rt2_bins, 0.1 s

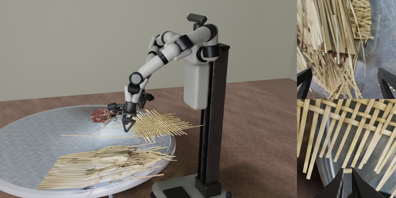R 272 -200 54, -4 2 -100, 91 41 -3, 11. L 507 269 161, 20 -5 -98, -29 -96 -1, 89. Camera 910 1703 847, -32 -88 -34, -94 34 0

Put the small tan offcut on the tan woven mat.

0 123 140 128 128 129 137 232 128 128 128 128 128 128 1
